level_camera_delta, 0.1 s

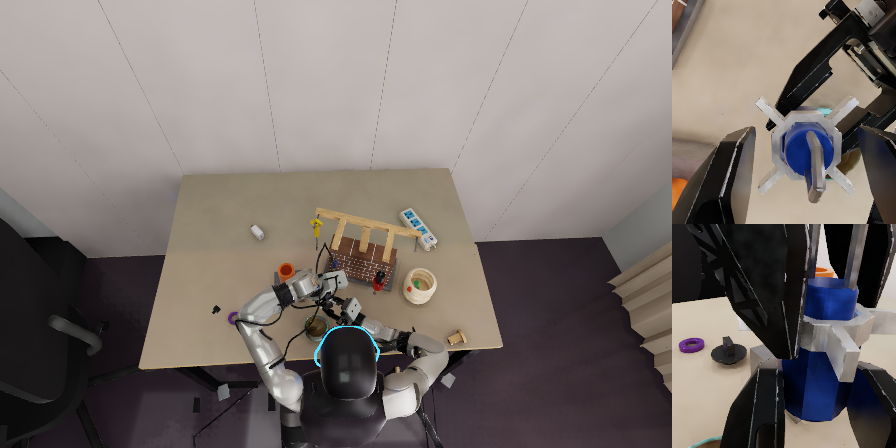R -5 1057 412, -86 0 50, 50 0 86, 30. L 1 1020 412, 33 94 9, 27 0 -96, 53. Camera 1189, 2 83 56, 100 -3 0

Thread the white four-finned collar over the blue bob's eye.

R500500500500500500470 L499498500501500500501
